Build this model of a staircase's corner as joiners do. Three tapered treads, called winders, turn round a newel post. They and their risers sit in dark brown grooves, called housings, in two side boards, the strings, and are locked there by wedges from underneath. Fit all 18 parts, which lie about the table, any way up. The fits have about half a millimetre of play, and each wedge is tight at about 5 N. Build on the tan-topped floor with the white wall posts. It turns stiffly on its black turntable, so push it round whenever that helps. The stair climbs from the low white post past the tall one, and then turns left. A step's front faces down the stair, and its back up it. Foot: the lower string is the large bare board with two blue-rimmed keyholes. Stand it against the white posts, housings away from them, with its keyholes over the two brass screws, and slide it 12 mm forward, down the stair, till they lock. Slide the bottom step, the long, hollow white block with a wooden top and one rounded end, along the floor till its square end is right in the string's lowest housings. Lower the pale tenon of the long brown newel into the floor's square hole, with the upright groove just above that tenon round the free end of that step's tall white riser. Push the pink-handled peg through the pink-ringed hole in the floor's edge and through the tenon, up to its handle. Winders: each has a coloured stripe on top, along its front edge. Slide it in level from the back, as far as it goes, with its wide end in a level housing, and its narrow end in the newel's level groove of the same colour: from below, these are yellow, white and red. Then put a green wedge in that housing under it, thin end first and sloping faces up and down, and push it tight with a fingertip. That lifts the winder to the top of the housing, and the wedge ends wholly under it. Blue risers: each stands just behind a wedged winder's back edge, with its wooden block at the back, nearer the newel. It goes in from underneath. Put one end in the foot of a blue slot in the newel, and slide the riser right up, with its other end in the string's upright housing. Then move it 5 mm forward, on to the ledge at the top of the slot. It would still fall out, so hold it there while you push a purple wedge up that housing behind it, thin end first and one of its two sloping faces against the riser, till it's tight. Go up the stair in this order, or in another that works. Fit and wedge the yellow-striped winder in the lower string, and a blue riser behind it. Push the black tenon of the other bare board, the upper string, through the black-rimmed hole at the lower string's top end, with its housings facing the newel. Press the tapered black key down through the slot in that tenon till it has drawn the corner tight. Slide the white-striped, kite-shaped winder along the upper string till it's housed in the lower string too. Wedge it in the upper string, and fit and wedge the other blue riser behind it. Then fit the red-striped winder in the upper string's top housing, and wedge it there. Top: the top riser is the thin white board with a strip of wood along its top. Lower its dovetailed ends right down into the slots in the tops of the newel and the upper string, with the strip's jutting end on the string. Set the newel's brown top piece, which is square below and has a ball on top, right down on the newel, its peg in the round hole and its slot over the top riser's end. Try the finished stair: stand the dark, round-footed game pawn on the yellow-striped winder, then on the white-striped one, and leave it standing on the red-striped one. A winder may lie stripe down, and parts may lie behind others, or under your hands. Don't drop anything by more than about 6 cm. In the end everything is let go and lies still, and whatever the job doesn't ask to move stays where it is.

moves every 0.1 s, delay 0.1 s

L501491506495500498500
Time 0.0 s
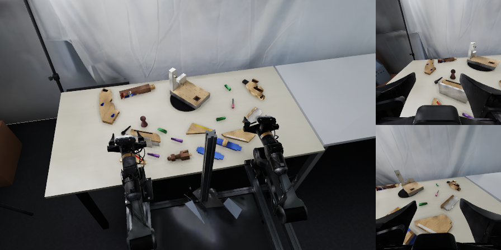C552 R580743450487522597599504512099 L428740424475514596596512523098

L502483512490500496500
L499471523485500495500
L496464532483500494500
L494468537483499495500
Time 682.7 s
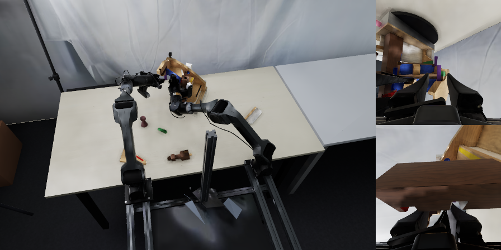C552 R479741520487501599500600499036 L462750527566543562431500573038

R483507490498495498528 L501499500
R484507490498495498518
R486505490499496498500
R487505490499496498500
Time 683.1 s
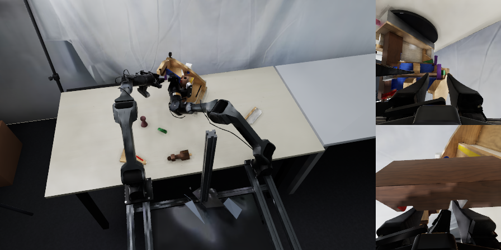C552 R478742520486502599500600498063 L462749527566542562432499573038

R487505490499496498500
R487505490499496498500
R487505490499497499500
R487505490499497499500
R488505482499496498500
R488506475499496498500
R488505471499496499500
R487502474500497500500
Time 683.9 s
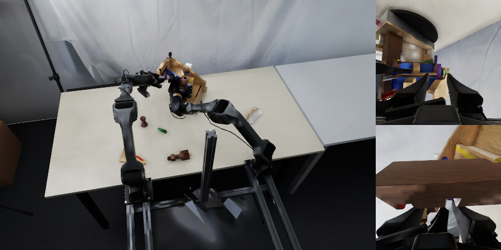C552 R478743517484503599501600497063 L462749527566542562432499573038

R488501476
R490501478
R491502478
R491502478
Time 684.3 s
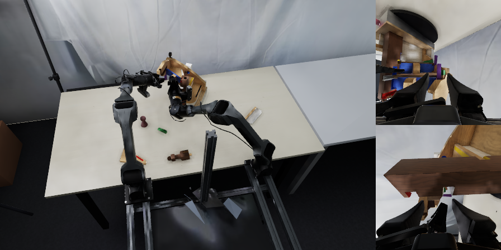C552 R478743514484502599501600498063 L462749527566542562432499573038

R491502478
R491501478
R491502481
R490502484
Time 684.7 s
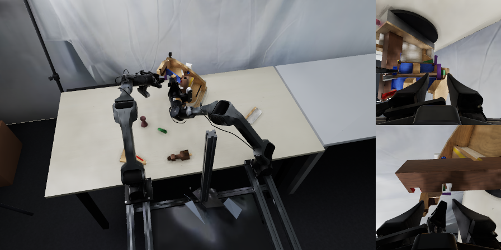C552 R478743511484502599501600498063 L462749527566542562432499573038

R490502486
R490502487
R490502487
R491502487
R491502487
R490503487
R490503487
R490503487
R490503487
R490503487
R490503487
R492503490
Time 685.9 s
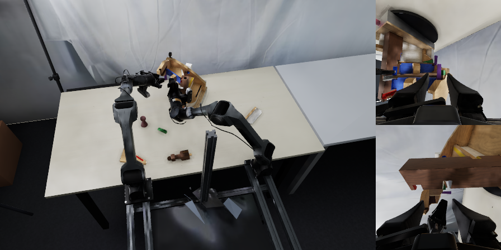C552 R477742509483502598501600498063 L462749527566542562432499573038

R496502495
R500502498
hold
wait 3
L495503488499502505540
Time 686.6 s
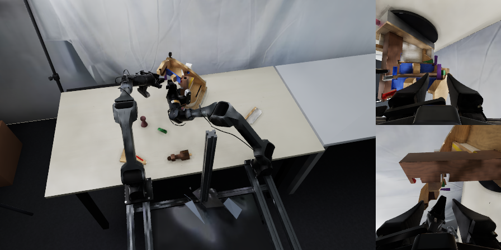C552 R476743507482502598501600498063 L462749527566542562432499573038

L490507476497505510540
L485510466496507514540
L482513461495509517525
L484513464495508515512
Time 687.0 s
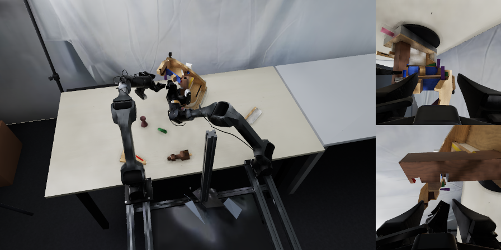C552 R476743507482503598501600498063 L459751518564552557436494577095

L485514463495508515500
L484515461494509516500
L485514464495508515500
L484514463495509516500
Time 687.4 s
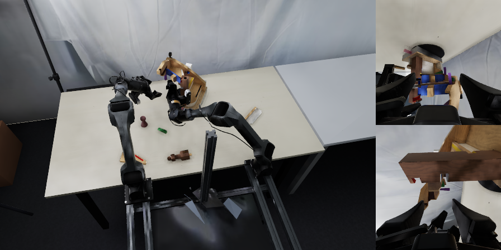C552 R476743507482503598501600498063 L455753508560563550443490581097

L483514461494509516500
L484513464494508515500
L483514462494508515500
L482514460494509516500
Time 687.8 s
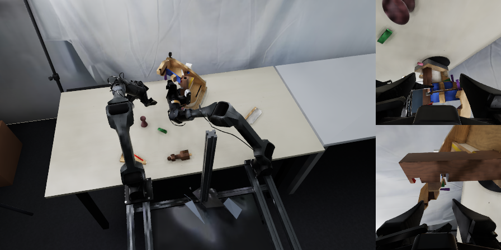C552 R476743507482503598501600498063 L450756496553574541452486587097

L483513463495508515500
L482513463495508516500
L481514461494509516500
L481513465494508515500
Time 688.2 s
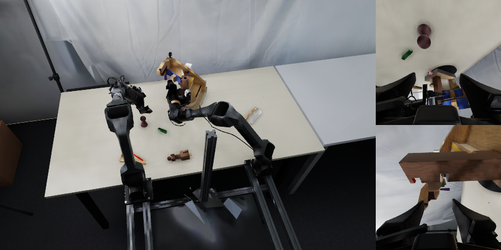C552 R476743507482502598501600498063 L445760482543585532464484592097

L480513464494508516500
L480513461494508516500
L482513464495508515500
L481513464495508516500
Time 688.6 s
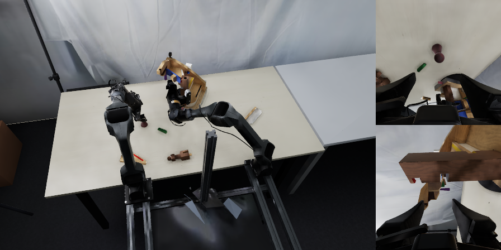C552 R476743507482503598501600498063 L440763470531592523474485595097

L479512463495509517500
L480511467496508516500
L480511467496508516500
L480511465496508517500
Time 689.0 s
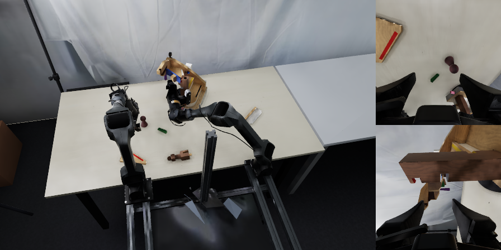C552 R476743507482503598501600498063 L434766458519597516485487598097

L481510468496508516500
L480510468496508516500
L479510467496508517500
L481509469496507516500
